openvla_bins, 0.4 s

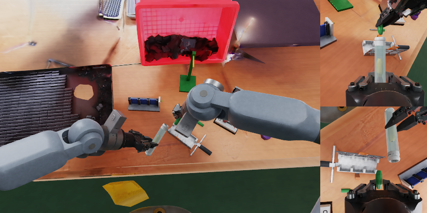R 72 50 851, -15 20 97, -84 -54 -2, 15. L -22 139 837, 63 19 75, 60 49 -63, 25. Camera 901, 1 -43 -90

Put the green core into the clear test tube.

117 118 111 165 125 126 0 128 128 128 128 128 128 0
